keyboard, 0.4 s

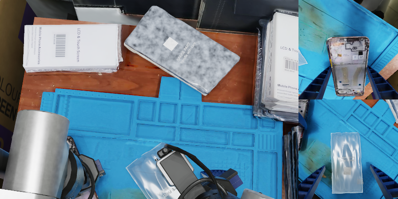R 54 855 84, -24 91 33, 82 0 57, 101. L -138 879 97, 0 100 0, -91 0 -42, 73. Camera 910, 0 96 28, 100 0 0

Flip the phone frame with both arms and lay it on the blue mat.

R> a5 f19 w3 L> f4 x7
